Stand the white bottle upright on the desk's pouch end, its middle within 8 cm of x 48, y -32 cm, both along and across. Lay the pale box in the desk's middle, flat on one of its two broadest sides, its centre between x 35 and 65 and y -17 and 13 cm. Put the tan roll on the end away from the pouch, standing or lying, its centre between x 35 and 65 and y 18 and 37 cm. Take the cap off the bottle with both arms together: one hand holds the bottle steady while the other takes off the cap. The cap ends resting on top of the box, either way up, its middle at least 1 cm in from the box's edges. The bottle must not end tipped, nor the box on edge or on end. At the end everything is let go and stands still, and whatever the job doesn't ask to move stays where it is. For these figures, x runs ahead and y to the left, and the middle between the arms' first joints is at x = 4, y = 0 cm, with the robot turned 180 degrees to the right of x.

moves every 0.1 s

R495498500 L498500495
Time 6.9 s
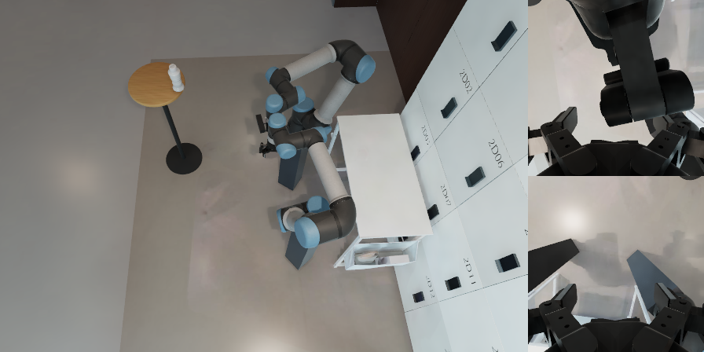C564 R521892496503600503476498597085 L521892466499600497600501496085

R491496499499501500500 L496500490
R477491499499502501500 L490501475
R465487499498503502500 L485501461
R445481500497505503500 L474505441499503500500
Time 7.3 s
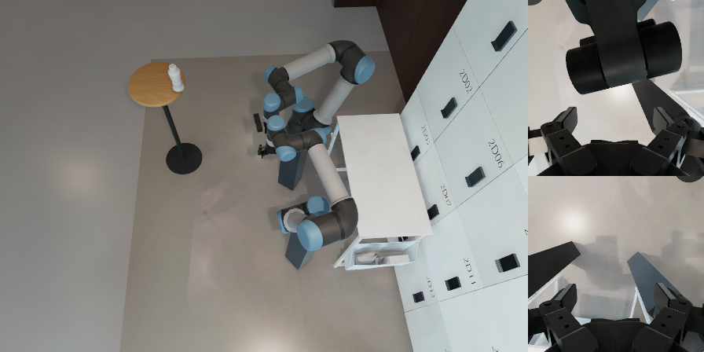C564 R516891496502600502478499597085 L519891462499600498600501496085

R429476502497506504500 L465508425499504499500
R414472507496507505500 L455513413498508499500
R403469512496508506500 L448518406498512498500
R397469519496508506500 L446524401498515498500
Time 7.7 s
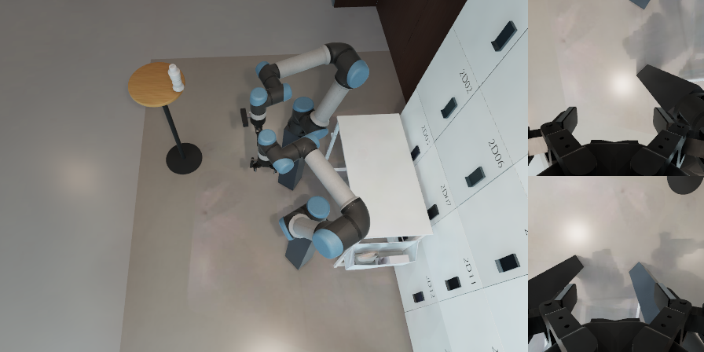C564 R497884497498600499483501599085 L509893443499600497600501491085

R395469525496509506500 L446527398498517497500
R394470532497509506500 L453530393498519497500
R395472538497509507500 L459532390498519497500
R397474544498509507500 L470533387499519496500
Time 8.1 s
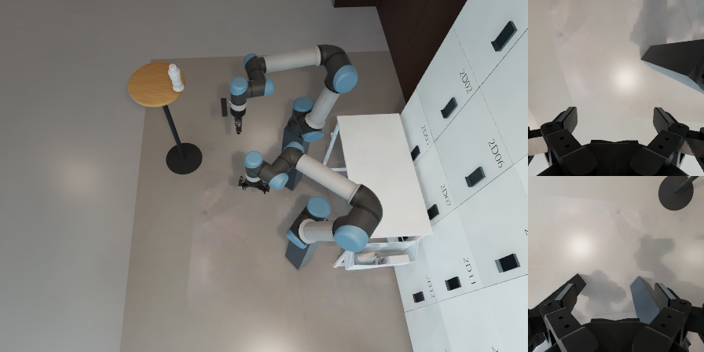C564 R472877503493600496490503599085 L496900419500600496597499476085

R399475550498508507500 L479533385499519496500
R402477556499508507500 L491533383500519496500
R404478561499508507500 L500533382500519496500
R408480567499508507500 L512533383501518495500
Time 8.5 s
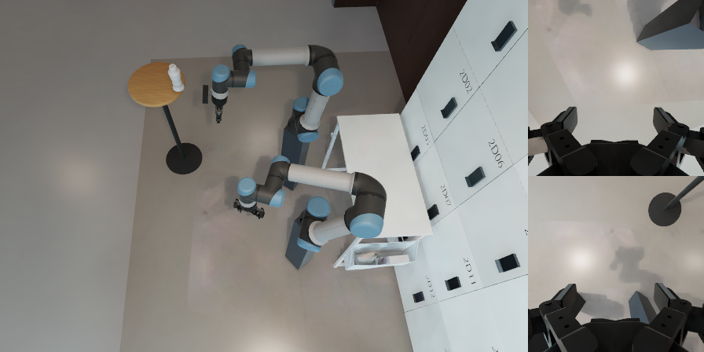C564 R448871516486599496497504600085 L492907391502600496592496461085

R410482571500508507500 L521533384501518495500
R414483576500508507500 L532533387502517495500
R418485580500508507500 L541533390502517496500
R422486585501508507500 L551532394503517496500
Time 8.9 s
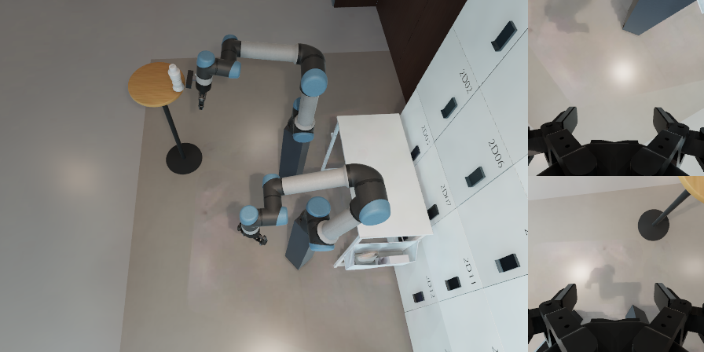C564 R427866533480598497503504600085 L497914364505600496585494448085

R426487588501508507500 L559532398503517496500
R431488593502508506500 L568532404503517497500
R435489596502507506500 L575532409504517497500
R440491599502507506500 L583532417504517497500
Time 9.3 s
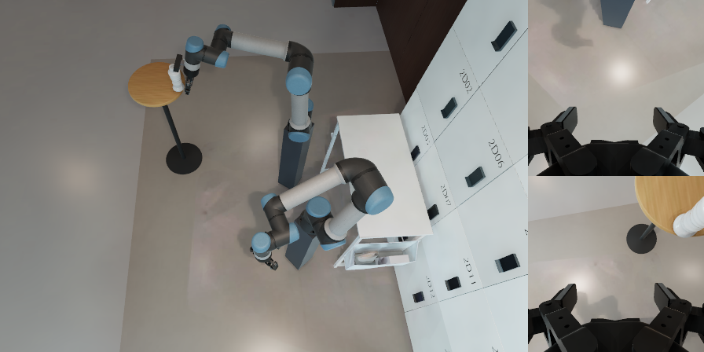C564 R410863555475597499509503600085 L512921340507600498576494436085

R444492601502507506500 L589532423504516497500
R450494601502507506500 L596532431505516498500
R455495601503507506500 L601531438505516498500
R463496591503506505500 L606531447505516499500
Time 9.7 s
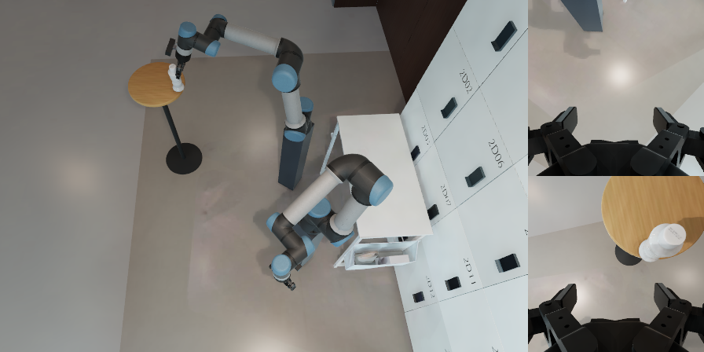C564 R398861578470595503515502599085 L533928322508600500567495426085

R470497581503505504500 L609531455505516499500
R479499563502504503500 L613531465505516499500
R485500548501503502500 L615531472506515500500
R491501531 L617531482506515500500
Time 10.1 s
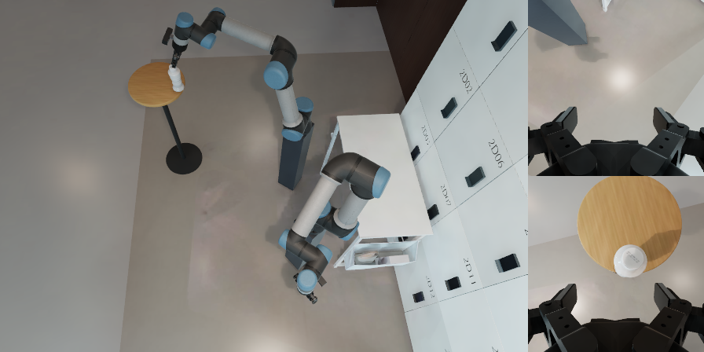C564 R392860594467594506519500598085 L559934311508600503557498418085

R495501519 L618531490506515501500
R497501511 L618530501506515501500
R498501506 L618530509506515502500
R499502503 L617530519505515502500
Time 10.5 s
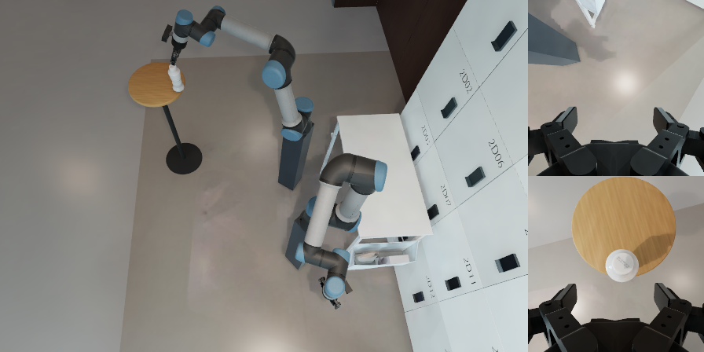C564 R391860598466594506519500598085 L587941309508599506546502411085

L616530526505515503500
L613530536505515503500
L610530544505515504500
L606529553505515504500
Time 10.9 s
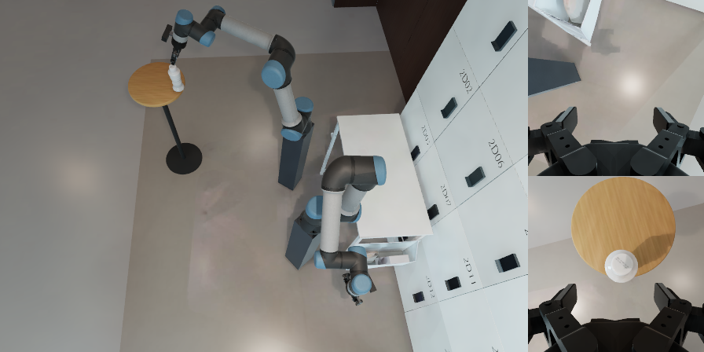C564 R391860598466594506519500598085 L614948316506599509534506406085

L603529560505515505500
L597529568504515505500
L593529575504515505500
L585528581504515505500
